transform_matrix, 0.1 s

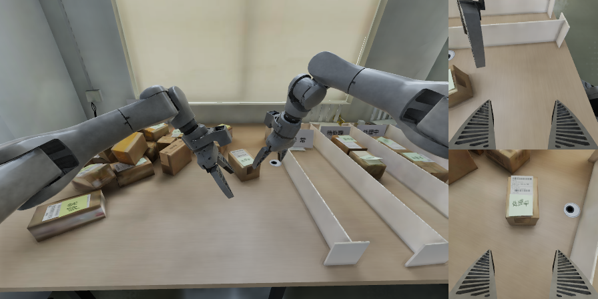R 665 -159 166, 31 14 -94, 41 -91 0, 119. L 545 -1 163, -3 -52 -86, -100 7 0, 119. Base. Camera 44 26 595, 86 -1 -51, -1 -100 0
right matrix: 0.857 0.414 0.308 0.665 0.388 -0.910 0.143 -0.159 0.340 -0.003 -0.941 0.166; gripper: 0.119
left matrix: -0.061 -0.998 -0.035 0.545 -0.854 0.071 -0.516 -0.001 0.517 -0.002 -0.856 0.163; gripper: 0.119
base: 0.000 0.000 0.000

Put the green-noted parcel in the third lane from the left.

left matrix: -0.061 -0.998 -0.035 0.545 -0.854 0.070 -0.515 -0.001 0.516 -0.001 -0.857 0.163
base: 0.009 0.004 -0.001
